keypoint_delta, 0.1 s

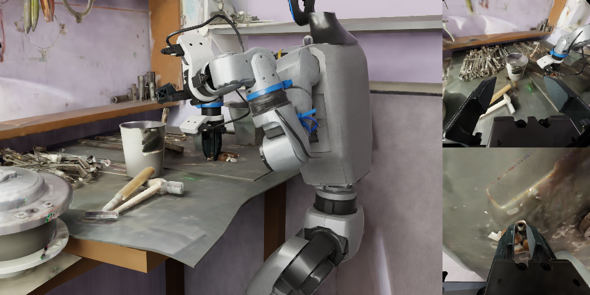R -25 260 1134, 0 100 0, -79 0 61, 18. L -77 82 862, -53 27 81, 83 -7 56, 82. Camera 272, 0 21 98, 100 1 0

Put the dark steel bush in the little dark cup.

R500491500498499502508499494 L500500500504500503496500498
